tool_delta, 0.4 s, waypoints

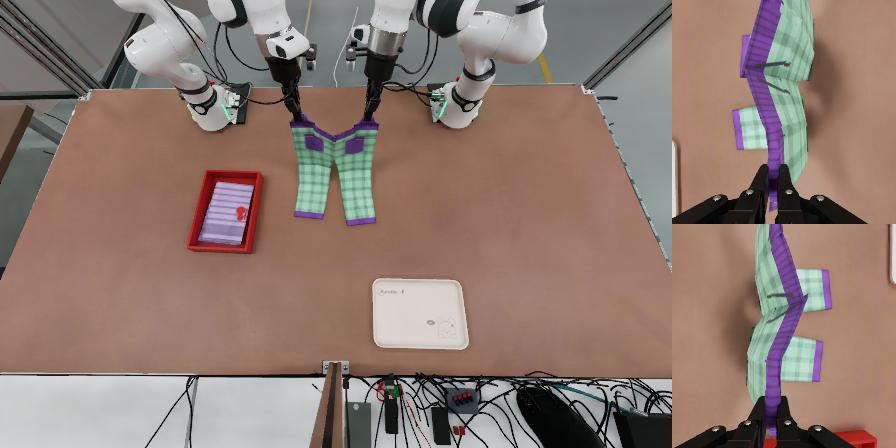R -123 626 566, 14 95 -29, 2 -30 -96, 12. L 86 627 567, -14 95 -28, 2 29 96, 11. Camera 939, -1 94 33, 100 2 0

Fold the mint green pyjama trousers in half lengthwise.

R493458511498500500488 L494542513503500497489
